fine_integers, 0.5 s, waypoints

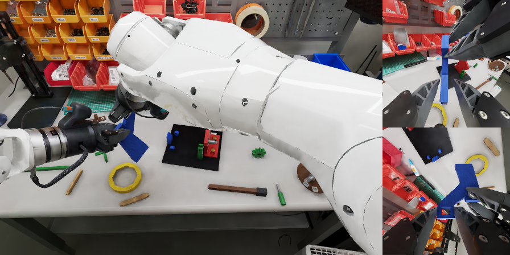R 503 245 279, 47 40 -79, -84 47 -26, 34. L 461 260 218, 70 -53 -48, -52 -83 17, 27. Camera 85 38 672, 67 7 -74, 10 -99 0
50345,24451,27899,-13434,20905,1096,3394,46110,26022,21832,23275,-5440,12916,2728

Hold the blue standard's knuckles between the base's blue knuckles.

50341,24455,27900,-13439,20902,1093,0,46938,25663,21321,23305,-5425,12951,0
